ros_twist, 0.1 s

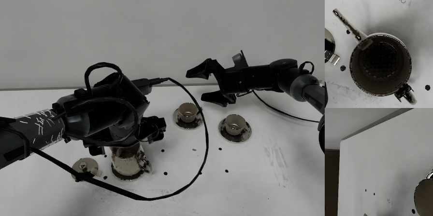R 569 -99 122, 37 83 -41, 7 -47 -88, 100. L 377 84 131, 31 10 -94, 25 -97 -2, 99. Camera 16 3 620, 69 0 -72, -2 -100 -2

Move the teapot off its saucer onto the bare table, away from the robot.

right_twist: {linear: {x: 0.000, y: 0.000, z: 0.000}, angular: {x: 0.00, y: 0.00, z: 0.00}}
right_gripper: {position: 0.100}
left_twist: {linear: {x: 0.016, y: 0.010, z: -0.060}, angular: {x: 0.00, y: 0.00, z: 0.00}}
left_gripper: {position: 0.100}
